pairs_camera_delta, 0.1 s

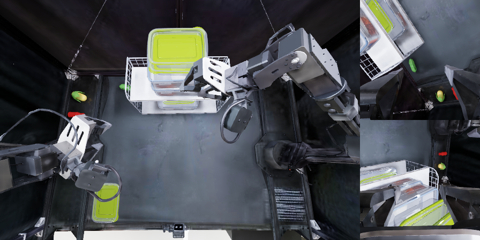R 32 -74 392, -65 15 74, -76 -14 -63, 56. L -215 44 428, 27 -15 95, -51 82 27, 60. Camera 771, 0 -22 -97

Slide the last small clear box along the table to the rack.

R: position x=-50 y=+54 z=+28 rotation rx=-0.5 ry=+1.0 rz=-4.3 | L: position x=-27 y=+57 z=+41 rotation rx=+3.5 ry=-5.1 rz=+2.7 grip=-1
